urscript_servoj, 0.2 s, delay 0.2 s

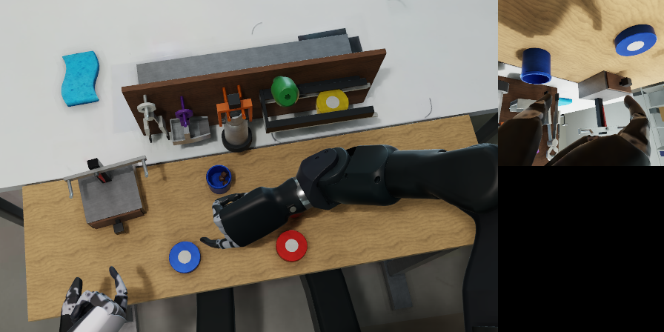R joints -91 -25 118 9 -61 4 -45, 397 80 96, 43 58 -69, -75 65 8, 78, tips 6 80 176, 8 173 185, -6 95 121, -25 98 124, -43 98 120. L joints 17 77 -13 -44 119 5 9, 309 287 161, 92 21 -34, 21 -98 -3, 43, tips 4 110 164, 5 176 168, 14 112 108, 34 115 106, 51 120 104. Camera 182 60 1021, 31 -4 -95, -13 -99 0
servoj([-1.5935, -0.4408, 2.0652, 0.1648, -1.0602, 0.0652, -0.7868]) # right
rq_move(38) # right
set_thumb([0.006, 0.080, 0.176]) # right
set_index([0.008, 0.173, 0.185]) # right
set_middle([-0.006, 0.095, 0.121]) # right
set_ring([-0.025, 0.098, 0.124]) # right
set_little([-0.043, 0.098, 0.120]) # right
servoj([0.3012, 1.3469, -0.2222, -0.7706, 2.0727, 0.0959, 0.1531]) # left
rq_move(136) # left
set_thumb([0.004, 0.110, 0.164]) # left
set_index([0.005, 0.176, 0.168]) # left
set_middle([0.014, 0.112, 0.108]) # left
set_ring([0.034, 0.115, 0.106]) # left
set_little([0.051, 0.120, 0.104]) # left

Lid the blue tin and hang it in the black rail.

servoj([-1.5674, -0.3191, 2.0718, 0.1782, -1.1201, 0.0849, -0.7578]) # right
rq_move(40) # right
set_thumb([0.006, 0.081, 0.176]) # right
rq_move(123) # left
